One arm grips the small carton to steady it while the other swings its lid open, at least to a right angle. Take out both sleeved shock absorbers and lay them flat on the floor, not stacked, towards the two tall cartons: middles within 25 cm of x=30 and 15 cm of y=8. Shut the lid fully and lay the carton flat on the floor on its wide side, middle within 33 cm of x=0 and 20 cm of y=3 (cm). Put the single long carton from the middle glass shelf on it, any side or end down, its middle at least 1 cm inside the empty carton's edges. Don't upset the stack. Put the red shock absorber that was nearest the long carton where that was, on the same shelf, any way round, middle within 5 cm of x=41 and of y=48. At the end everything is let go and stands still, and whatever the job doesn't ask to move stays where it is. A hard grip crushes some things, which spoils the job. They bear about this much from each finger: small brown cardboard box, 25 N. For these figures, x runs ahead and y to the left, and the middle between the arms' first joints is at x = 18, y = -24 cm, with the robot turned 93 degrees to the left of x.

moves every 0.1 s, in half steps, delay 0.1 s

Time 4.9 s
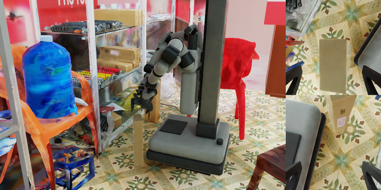C521 R500683687495584446401504515090e550581757 L495680648473590535596523515089e536574580

R470496490498504507500e481486473
R488498496e491494488
R497500503
hold
hold
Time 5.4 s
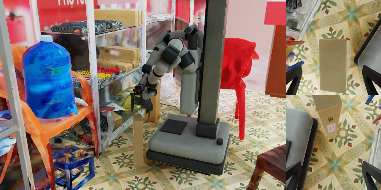C521 R495682685491583445401500517090e546579752 L495680648473590535596523515089e536574580

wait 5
R495526482485498501500
R493550464472496504500
R503548469478496500500
R508544459477494500500
R495546455470490505500
R500544466477494500500
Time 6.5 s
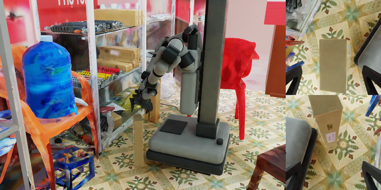C521 R493691679490571430401500514090e544592753 L495680648473590535596523515089e536574580

R507546463476494499500
R497544452467492504500
R498542462475494503500
R512546463478494500500
R502536461475492503500
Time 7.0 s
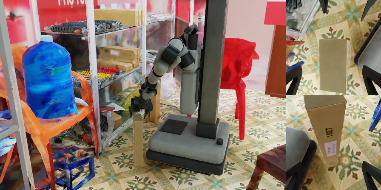C521 R493702672492554416401501510090e542612751 L495680648473590535596523515089e536574580

R496540463475494501500
R509528473487496499500
R505518474487496501495
R498514477486496503495
R498520477487496501500
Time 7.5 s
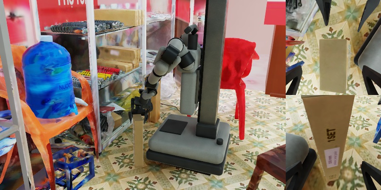C521 R492709667494541409400500507086e543625745 L495680648473590535596523515089e536574580

R508520477491496499500
R503510480492498501500
R501508485492498501500
R501510487494498500500
R501510487494498500500
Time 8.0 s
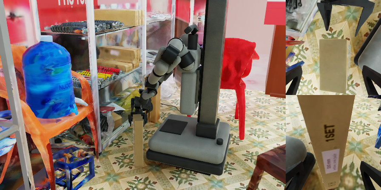C521 R492713664495535406400500506084e543632740 L495680648473590535596523515089e536574580

R502506484492496501500
R501506487494498500500
R503504490
R502500493
R500498496
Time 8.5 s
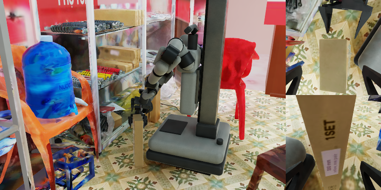C521 R492714663495531405400500505084e543635737 L495680648473590535596523515089e536574580

R500498496
R500498496
R500500496
hold
hold
hold
